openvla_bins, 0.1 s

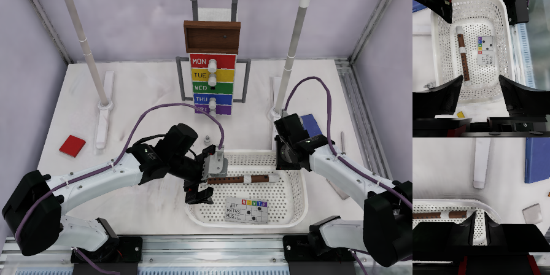R 242 83 964, 3 6 100, 100 0 -3, 20. L 18 134 865, 80 38 46, -11 85 -51, 89. Camera 944, -2 -51 -86

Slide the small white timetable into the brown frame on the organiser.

128 128 128 128 128 128 58 128 128 128 128 128 128 255
